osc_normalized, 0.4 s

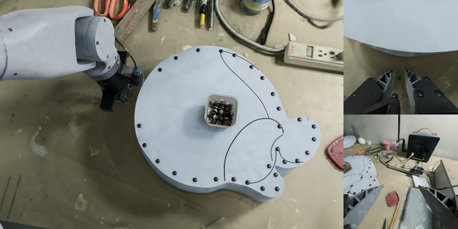R 354 -414 210, 77 27 -58, 35 -94 4, 82. L 412 166 30, -3 -22 -97, -100 4 2, 19. Camera 118 4 852, 31 5 -95, 16 -99 0

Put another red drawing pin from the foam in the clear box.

[0.000, 0.000, 0.000, 0.000, 0.000, 0.000, -0.99, 0.004, 0.069, 0.001, 0.099, -0.001, 0.167, 0.52]
